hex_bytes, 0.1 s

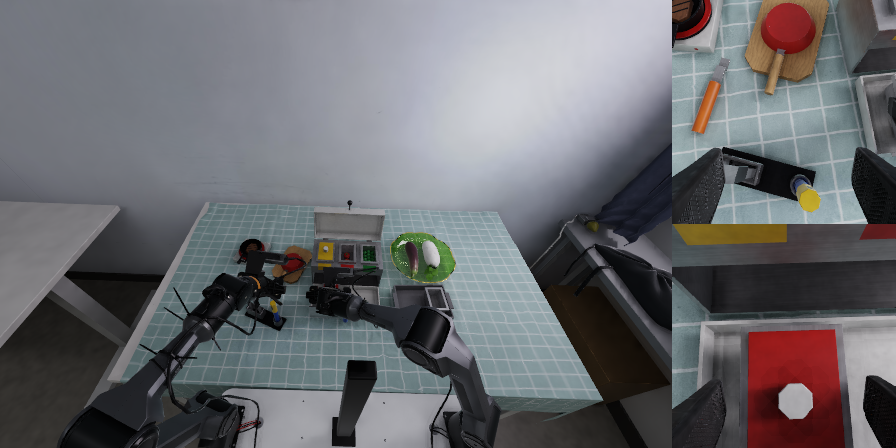R 1 802 459, 3 83 56, 100 0 -5, 77. L -180 663 408, 7 82 57, 99 1 -15, 71. Camera 865, 2 71 70, 100 -2 0

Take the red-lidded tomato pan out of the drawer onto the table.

8017FE8088008008003708008008008008008004BC
